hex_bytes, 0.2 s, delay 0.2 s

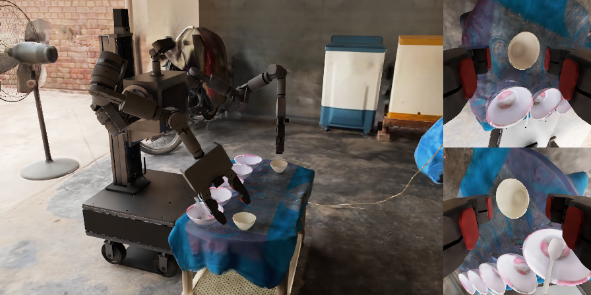R 48 773 1388, 45 88 17, -77 48 -42, 106. L 328 768 2055, -4 89 -45, -15 -46 -88, 106. Camera 878, 0 34 94, 100 0 0

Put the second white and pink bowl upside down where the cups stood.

8008008008008008000007858A085782D790920001
